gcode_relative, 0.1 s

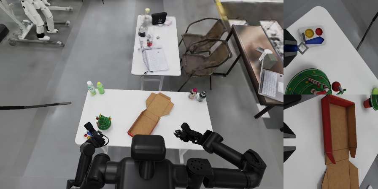R 343 -245 157, 41 58 -71, 82 -58 0, 15. L 311 393 135, 40 39 -83, 71 -70 1, 12. Camera -103 28 1376, 55 1 -84, 3 -100 1

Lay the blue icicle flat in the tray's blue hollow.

T1 G91 G1 X0.0 Y0.0 Z0.0 A0.0 B0.0 C0.0 S15.7
T2 G91 G1 X3.6 Y10.6 Z-5.8 A-2.8 B2.7 C0.9 S0.6
